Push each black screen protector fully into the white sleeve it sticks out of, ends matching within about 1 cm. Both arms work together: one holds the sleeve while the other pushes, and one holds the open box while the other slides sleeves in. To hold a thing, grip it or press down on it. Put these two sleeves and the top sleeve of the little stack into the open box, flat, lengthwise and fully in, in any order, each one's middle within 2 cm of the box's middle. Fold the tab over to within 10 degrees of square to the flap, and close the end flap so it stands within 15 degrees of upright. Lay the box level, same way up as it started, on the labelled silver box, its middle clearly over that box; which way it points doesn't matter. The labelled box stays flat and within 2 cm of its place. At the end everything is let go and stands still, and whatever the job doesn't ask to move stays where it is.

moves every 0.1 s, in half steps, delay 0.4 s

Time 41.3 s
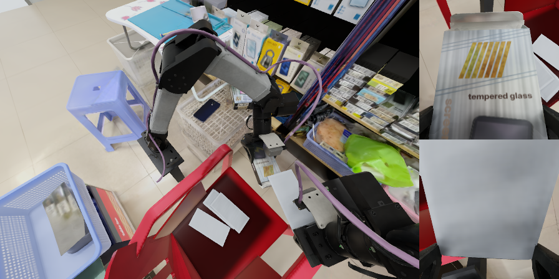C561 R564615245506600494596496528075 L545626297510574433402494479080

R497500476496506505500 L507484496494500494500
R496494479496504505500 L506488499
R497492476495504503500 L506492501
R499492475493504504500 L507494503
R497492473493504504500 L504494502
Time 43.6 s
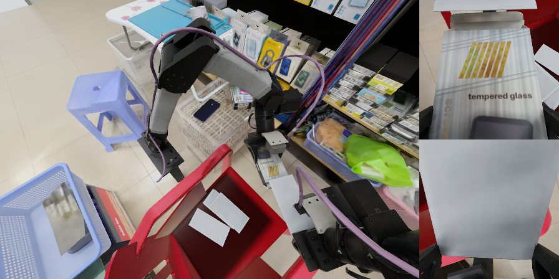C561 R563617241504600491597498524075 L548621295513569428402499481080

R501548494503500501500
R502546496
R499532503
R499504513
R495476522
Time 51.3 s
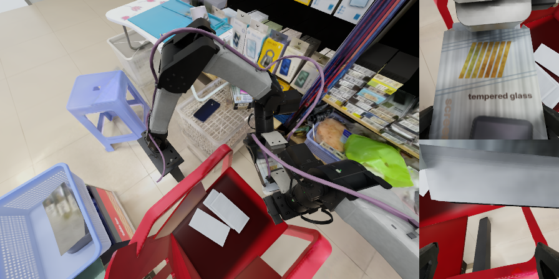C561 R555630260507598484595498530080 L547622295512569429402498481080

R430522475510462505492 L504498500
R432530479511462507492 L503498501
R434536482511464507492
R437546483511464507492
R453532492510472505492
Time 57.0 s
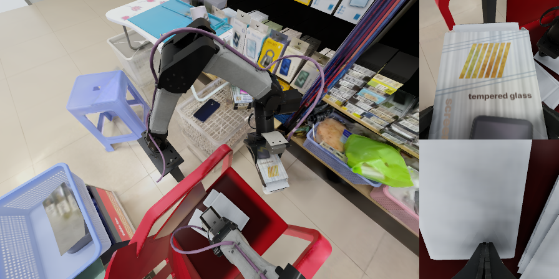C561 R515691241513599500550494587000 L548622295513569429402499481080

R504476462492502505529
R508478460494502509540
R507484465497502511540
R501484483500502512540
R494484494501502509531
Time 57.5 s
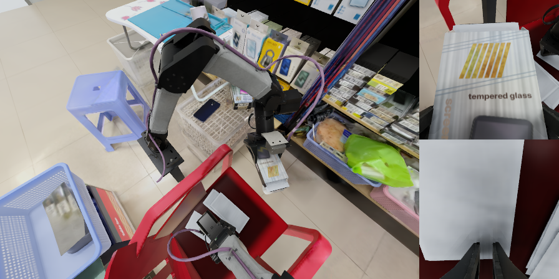C561 R513690239512599502549492587019 L548622295513569429402499481080

R490484499500504507517
R492484498500504507507
R492484498500504507500
R493484497500504507500
R493484497
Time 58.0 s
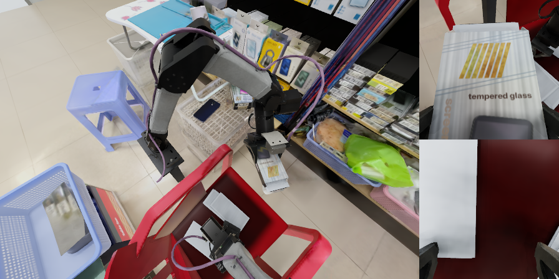C561 R515690235510600501549495587085 L548622295513569429402499481080

R494484501
R493488507
R494492506
hold
hold
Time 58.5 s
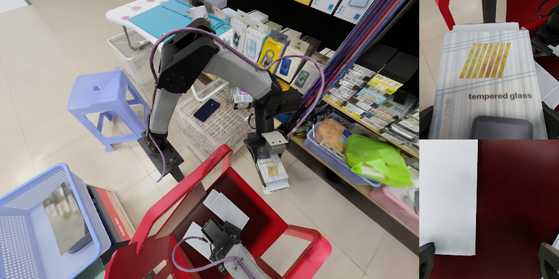C561 R515690234508600500549496587088 L548622295513569429402499481080

hold
R495496484
R488494470500504500500
R489494471
R486496471500506500500
R490498476500508500500
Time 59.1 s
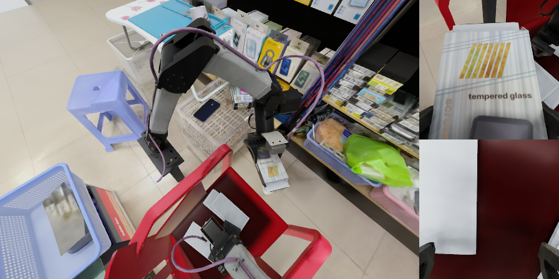C561 R514688234506600500550496586088 L548622295513569429402499481080

R493500474500508500500
R493500478
R494502483
R493502485502506499500
R493504485
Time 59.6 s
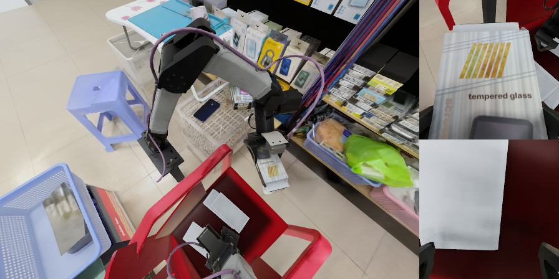C561 R511687229507600500552497585088 L548622295513569429402499481080

R494504483
R495504484500504500500
R500504488
R500502496
hold
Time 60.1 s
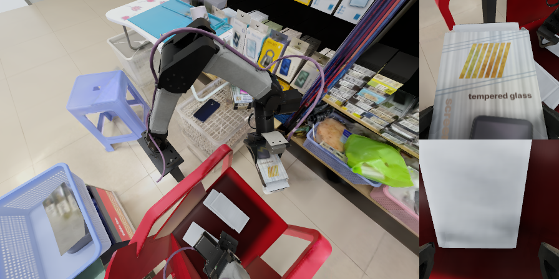C561 R510688225507600500554497584088 L548622295513569429402499481080

hold
hold
R502510499
R502516499501500497500
R502522499
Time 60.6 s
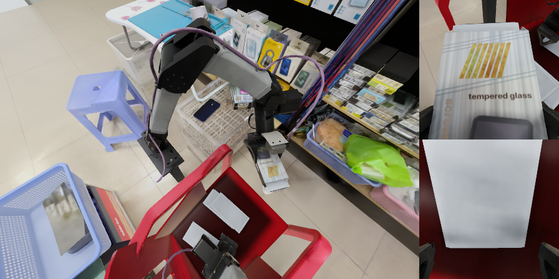C561 R509688223507600499556497583088 L548622295513569429402499481080

R503526498497502495500
R506532499497502495500
R508538497496500493500
R515542493495500492500
R514538492495500492500
R515530493496500493500
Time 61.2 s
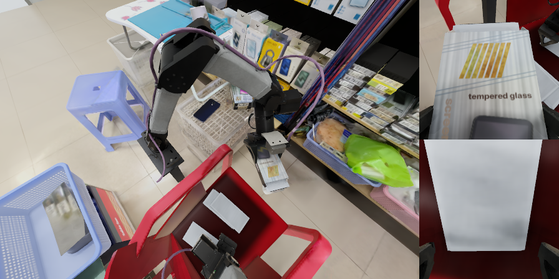C561 R508688224505600500556497583088 L548622295513569429402499481080

R513524494497500495495
R513524494497500495495
R513524494497500495492
R513524494497500495492
R511520495497500495492
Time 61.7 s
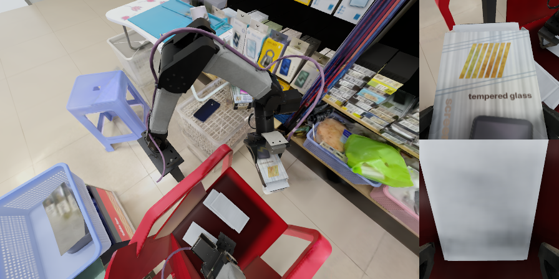C561 R508690224506600500556497582088 L548622295513569429402499481080

R506512499498500497492
R506510499501500497492
R506510499501500497492
R506508499501500497495
R506508499499500498506
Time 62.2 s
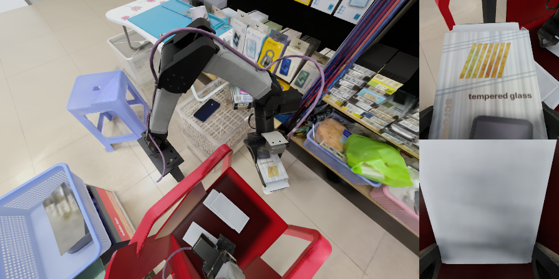C561 R509692223507600498556497583076 L548622295513569429402499481080

R505508497
R505508497
R505508497
R505508497
R505508497
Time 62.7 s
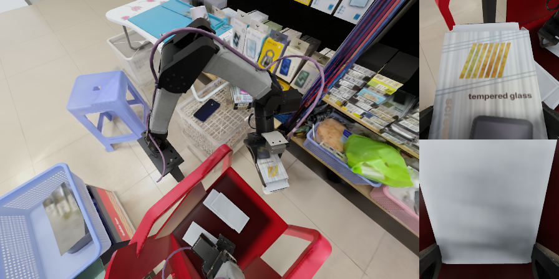C561 R508692223508600498556497583075 L548622295513569429402499481080

R505508497
R506508499
R506508499
R505508497
R505508497
R505508497
R506508499
R505508497
R510480501
R515450502
R532408506501506497500
R546366509501512497500
R547334522503516501500
R545328526505520504500
R554336515501520502500
R567346501498520497500
R572350495494520494500
R573348492494520494500
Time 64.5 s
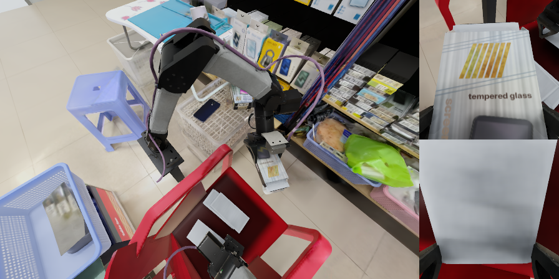C561 R514675225508600498561497579075 L548622295513569429402499481080

R572346495494520494500
R567340501498520497500
R575342503498524497500
R587350500498528497500
R596382499496532498500
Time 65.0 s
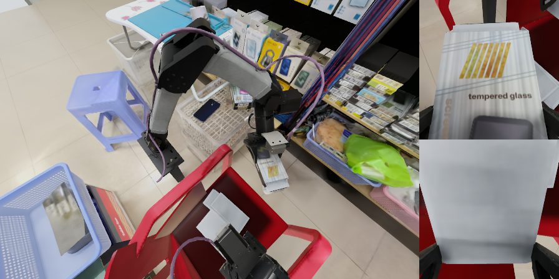C561 R524648229506600498571497570075 L548622295513569429402499481080

R597412496496534498500
R594432496496534498500
R561450492499522498500
R561454500503522501500
R568456507506526501500
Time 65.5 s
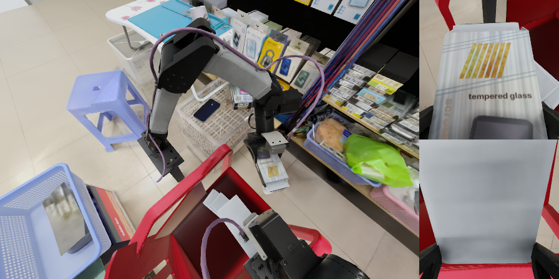C561 R538623234506600497583497556075 L548622295513569429402499481080

R575456510506530501500
R581468516507534503500
R568478514508530502500
R549482510508522502500
R525494506508514502500
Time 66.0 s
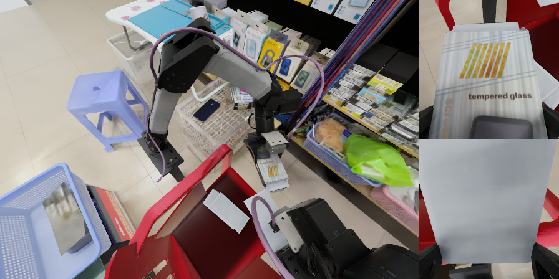C561 R553619235507599492592497539075 L548622295513569429402499481080

R508508502508508502500
R502506499506506501500
R500510500506504501500
R499508503506504501500
R500514500506504501500
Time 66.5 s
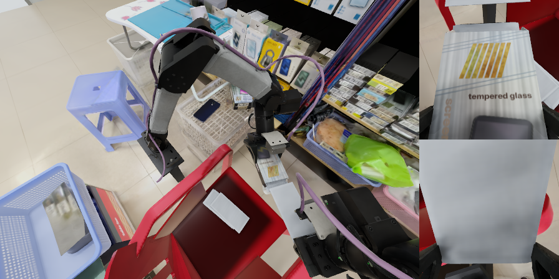C561 R565619238505600491597497523075 L548622295513569429402499481080

R501510497
R501510497
R500510500
R499512498502504499500
R499514498
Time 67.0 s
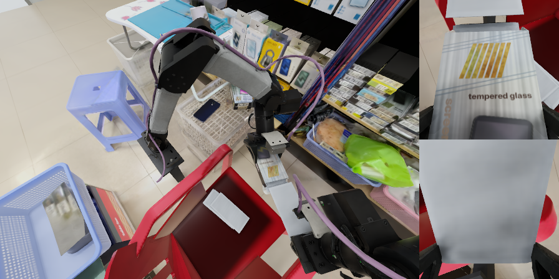C561 R565623239505600493598497521075 L548622295513569429402499481080

R501510497
R500504496
R500498496
R500498493
R502498492
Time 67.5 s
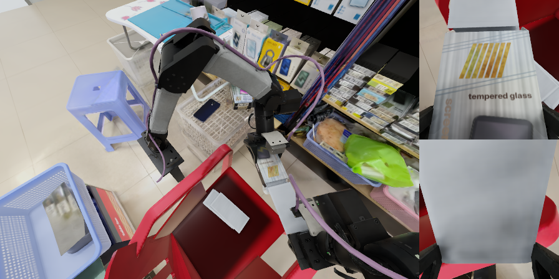C561 R564626240504600493598497519075 L548622295513569429402499481080

R501498490
R501496490
R500494493
R500492493
R501492494
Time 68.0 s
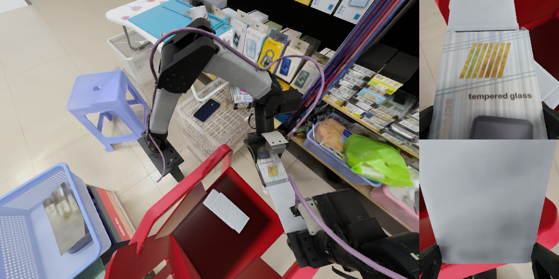C561 R564627240504600494598497519075 L548622295513569429402499481080

R501492494
R501494497
R500496500
hold
hold
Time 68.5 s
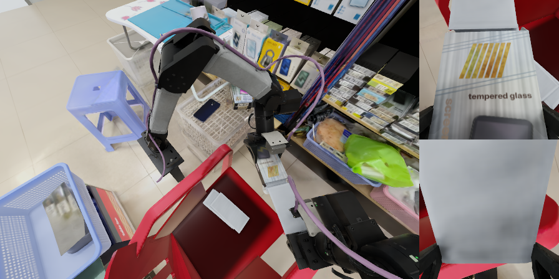C561 R564627239504600493598497518075 L548622296513569429402499481080

R500498504
R500498504
R500498504
R500498504
R500498504
R500498504
R500498504
R495498508
R491496513
R490496514
R490496514
R494500509
R496504505
R498504504
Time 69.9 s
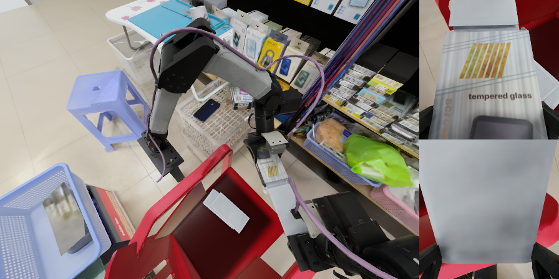C561 R564626239504600493598497519075 L548622296513569429402499481080

R498504504
R498504504
R498506501
R499506498
hold
hold
